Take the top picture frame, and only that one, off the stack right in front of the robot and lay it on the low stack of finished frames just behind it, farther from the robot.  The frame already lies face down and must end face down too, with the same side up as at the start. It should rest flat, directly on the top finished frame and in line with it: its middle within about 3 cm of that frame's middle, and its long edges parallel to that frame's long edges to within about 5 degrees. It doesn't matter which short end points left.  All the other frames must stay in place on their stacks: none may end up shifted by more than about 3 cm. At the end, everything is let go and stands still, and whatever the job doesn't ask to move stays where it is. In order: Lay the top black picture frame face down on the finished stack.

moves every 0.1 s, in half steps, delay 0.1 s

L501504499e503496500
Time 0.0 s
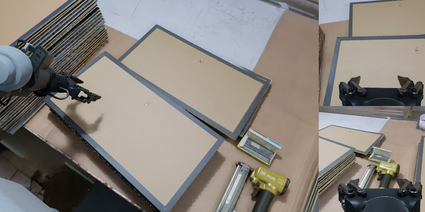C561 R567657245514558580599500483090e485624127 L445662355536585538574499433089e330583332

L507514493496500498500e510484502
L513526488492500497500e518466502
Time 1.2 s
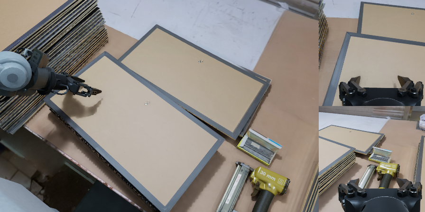C561 R567657245514558580599500483090e485624127 L440673369546579542579486441089e351546321

L439462564517494495500e528452453
L451464550516496497500e520464463
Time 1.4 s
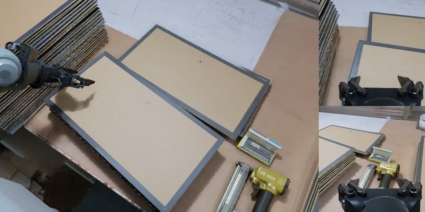C561 R567657245514558580599500483090e485624127 L434669376546575548580487442089e354541316

L467476532510496499500e513480475
L487490512e505492490
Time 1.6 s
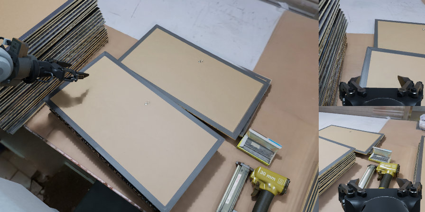C561 R567657245514558580599500483090e485624127 L430666380546572552581489442089e356538313

L497496503
hold
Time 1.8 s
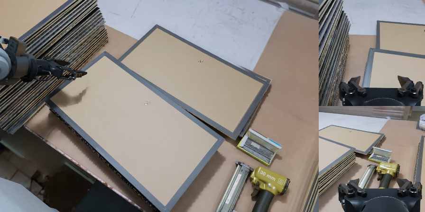C561 R567657245514558580599500483090e485624127 L429665381546571553581490443089e356537312

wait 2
R491502505499496501500
R484502509499494501500
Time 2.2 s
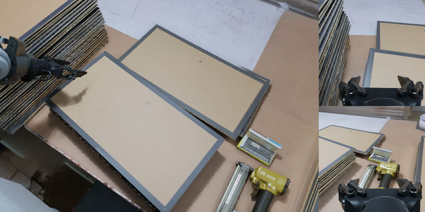C561 R567657245514558580599500483090e485624127 L429665381546571553581490443089e356537312

R450508529496482504500e522442494 L500498500
R418512547490470507500e541422495
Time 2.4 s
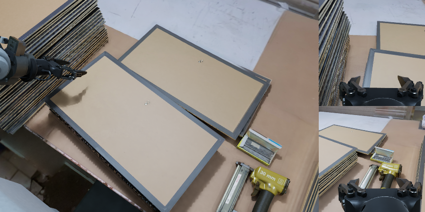C561 R564657247510558581599500487090e486621127 L429665381546571553581490443089e356537312

R394528556484462509500 L500502500
R385528564485458511500 L500506500
